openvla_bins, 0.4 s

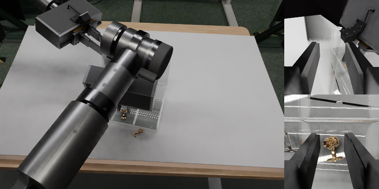R -47 35 703, -1 41 91, 97 21 -9, 21. L -98 -120 681, 77 61 -17, -57 56 -60, 23. Camera 585, 2 -65 -76

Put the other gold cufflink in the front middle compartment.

128 126 126 128 128 128 61 128 128 128 128 128 128 71
